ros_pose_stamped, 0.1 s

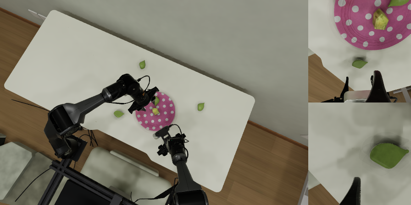R 236 -143 77, -3 1 -100, 88 -48 -3, 79. L 350 42 209, -6 -38 -92, 91 -40 10, 45. Camera 234 -54 1097, 16 8 -98, 46 -89 0
right_pose: {position: {x: 0.2359, y: -0.1432, z: 0.0773}, orientation: {x: -0.859, y: -0.511, z: 0.012, w: 0.011}}
right_gripper: {position: 0.0792}
left_pose: {position: {x: 0.3502, y: 0.0416, z: 0.2091}, orientation: {x: 0.825, y: 0.530, z: -0.129, w: 0.146}}
left_gripper: {position: 0.0454}

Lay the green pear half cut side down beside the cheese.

right_pose: {position: {x: 0.2406, y: -0.1397, z: 0.0753}, orientation: {x: -0.856, y: -0.518, z: 0.005, w: 0.006}}
right_gripper: {position: 0.0801}
left_pose: {position: {x: 0.3501, y: 0.0415, z: 0.2091}, orientation: {x: 0.825, y: 0.531, z: -0.130, w: 0.146}}
left_gripper: {position: 0.0455}
